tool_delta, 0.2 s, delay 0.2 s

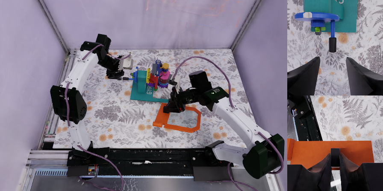R 95 751 379, -87 49 7, 30 40 87, 14. L -126 758 584, 61 78 12, -9 21 -97, 45. Camera 965, -1 86 51, 100 1 0

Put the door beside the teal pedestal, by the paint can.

R499533487485493549486 L500500500500500500499
